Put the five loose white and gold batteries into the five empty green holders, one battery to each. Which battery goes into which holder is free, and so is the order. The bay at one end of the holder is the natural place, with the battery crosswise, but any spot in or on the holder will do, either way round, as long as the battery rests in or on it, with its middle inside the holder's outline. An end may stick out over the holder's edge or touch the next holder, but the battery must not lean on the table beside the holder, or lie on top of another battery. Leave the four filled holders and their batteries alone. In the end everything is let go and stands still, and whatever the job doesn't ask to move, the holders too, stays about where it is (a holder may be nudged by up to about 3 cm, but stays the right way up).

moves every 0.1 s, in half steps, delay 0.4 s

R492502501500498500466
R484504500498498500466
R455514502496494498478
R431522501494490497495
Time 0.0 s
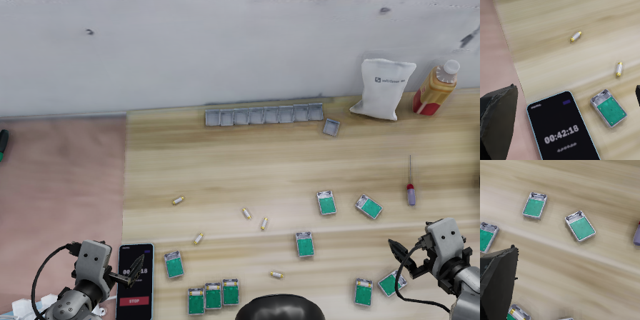C566 R575716304467562572592503540080e584709238 L437719295527558576595494470080e436715231

R409530500493486495500
R403532500491484495500
R394534496489482494500
R386532493488478498500
R382536493488478498500
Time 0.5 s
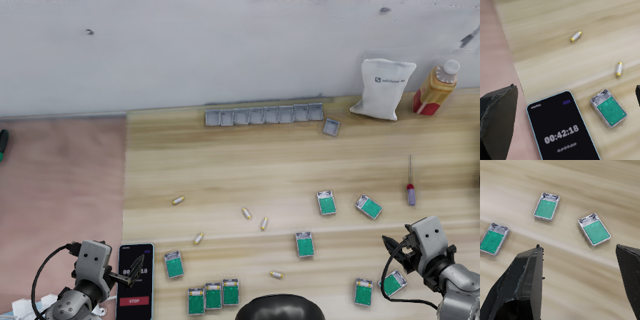C566 R565719305466563570590502543046e583711242 L437719295527558576595494470080e436715231

R382540495488478496500
R370544493486478496500e492486563
R362548492485478494500e482482574
R352552493485478494500
R346558490483476494500
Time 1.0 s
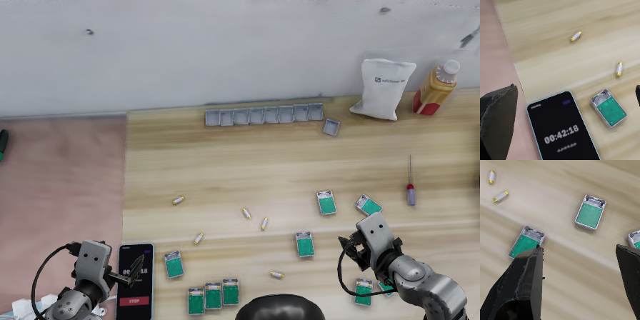C566 R546725306462568563585499553046e582711250 L437719295527558576595494470080e436715231

R348562490483476490500
R356562493486478486500
R359560500490478483500
R362556504492480483500
R364552509494480483500
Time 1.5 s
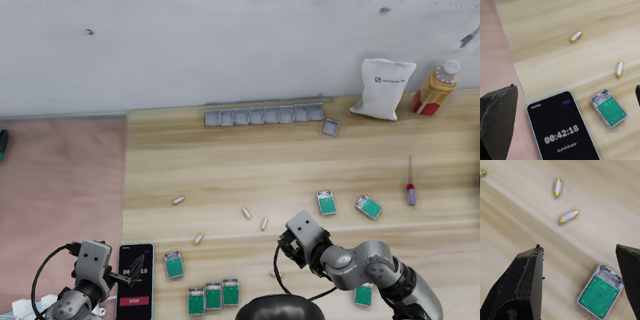C566 R514733306454573550575501567046e572711268 L437719295527558576595494470080e436715231

R366552509496480483500
R402538511500484488500
R438526510501490492500
R473510509
R479498503
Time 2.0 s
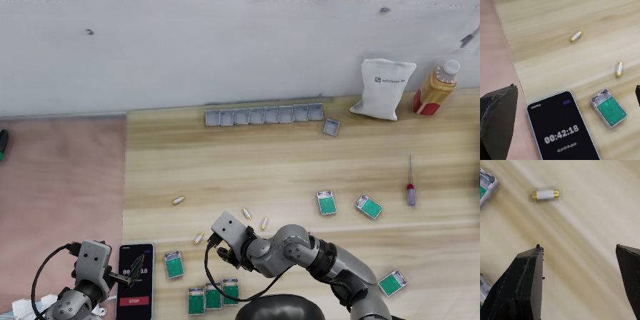C566 R478746305454582534561501579046e544712280 L436719295527558576595494470080e436715231

R488490502
R488486500
R488484500
R488484500
R488488498
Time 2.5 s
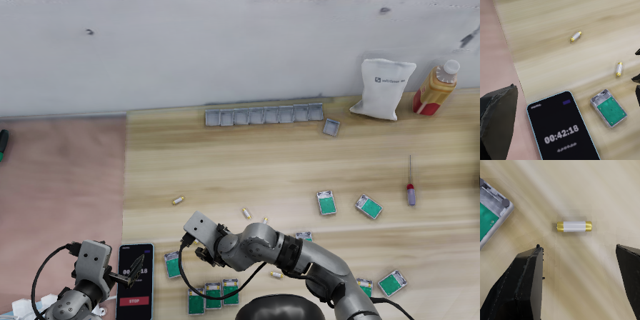C566 R472751307457585531559500581046e534708282 L436719295527558576595494470080e436715231

R492494499
R496496499
hold
hold
hold
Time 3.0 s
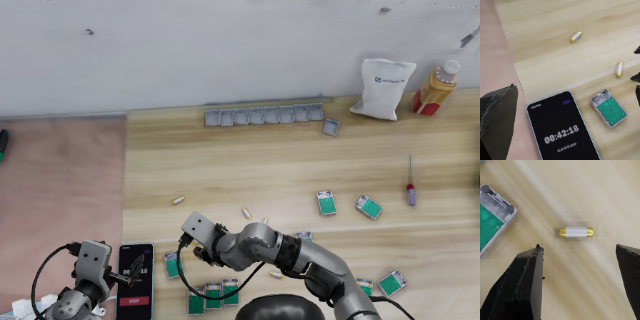C566 R471750307456584532558499582046e533707282 L436719295527558576595494470080e436715231

hold
R493514505
R489528511
R486540514
R490544515500502498500
R495534509
R501526506
R503514504500502498460
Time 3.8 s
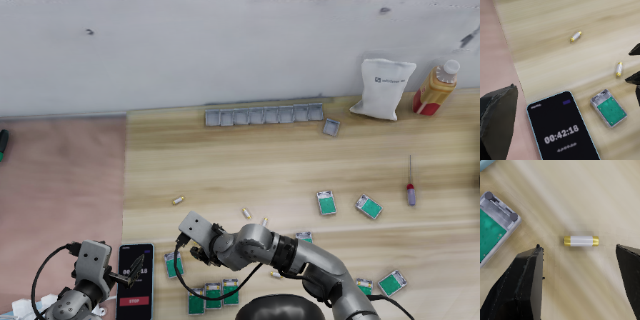C566 R469752307455583532557500582046e532707282 L436719295527558576595494470080e436715231

R502510500500500498460
R502508498498500498467
R502506498498500498474
R504508499498500498474
R504506497500500498474
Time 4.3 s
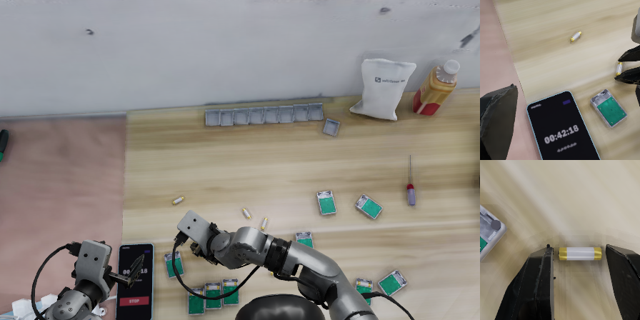C566 R467756309455583533558499581030e529707281 L436719295527558576595494470080e436715231

R504506497 L503506506498502502460
R504506497 L506512513496506501460
R504494499 L517536541489516505463
R504482499 L526554564485526510482
R506460499 L536576583480534514493e486480561
